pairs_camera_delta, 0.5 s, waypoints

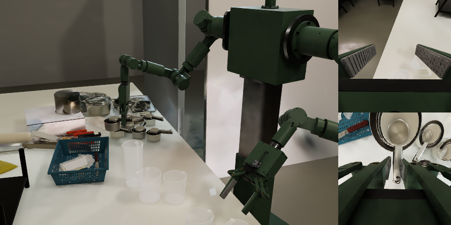R -245 51 1940, -5 94 34, 10 -34 94, 18. L 187 277 1058, -62 77 -14, -53 -28 80, 85. Base. Camera 862, 0 -94 -34

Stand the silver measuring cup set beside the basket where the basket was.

R: position x=-1 y=-25 z=-9 grip=-18 | L: position x=+0 y=+0 z=+0 rotation rx=+0.0 ry=+0.0 rz=+0.0
